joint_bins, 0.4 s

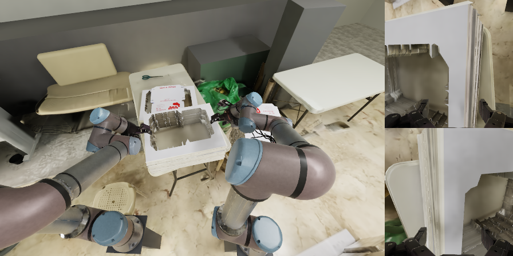R joints 77 -80 112 -128 -58 -20, 581 -152 174, 22 50 -84, -22 86 45, 88. L joints 81 -95 129 -144 -110 -28, 469 274 179, 28 -40 -88, -22 86 -46, 82. Camera -74 -39 958, 62 4 -79, 3 -100 -2

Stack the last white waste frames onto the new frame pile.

134 150 100 126 124 138 255 128 128 128 128 128 128 239
